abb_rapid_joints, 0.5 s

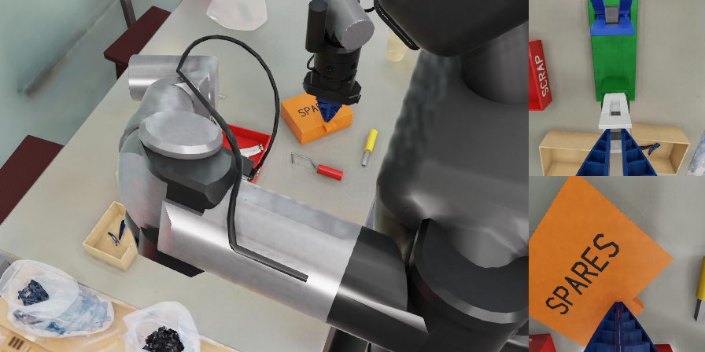R joints -23 -84 49 -115 -66 61 42, 247 -352 58, 1 0 -100, -100 0 -1, 0. L joints -100 22 -94 -68 -80 -68 17, 406 -21 143, 0 1 -100, -11 99 1, 9. Camera 85 414 937, 22 -53 -82, -92 -38 0
T_ROB_R: MoveAbsJ [-22.7,-84.4,48.7,-114.6,-66.0,60.9,41.7], vmax, fine, tool0;
T_ROB_R: g_MoveTo 0.0;
T_ROB_L: MoveAbsJ [-99.9,21.5,-94.4,-68.0,-79.7,-67.9,16.9], vmax, fine, tool0;
T_ROB_L: g_MoveTo 9.4;

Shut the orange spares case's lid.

T_ROB_L: MoveAbsJ [-98.5,20.3,-95.1,-66.3,-80.5,-66.8,17.6], vmax, fine, tool0;
T_ROB_L: g_MoveTo 0.0;
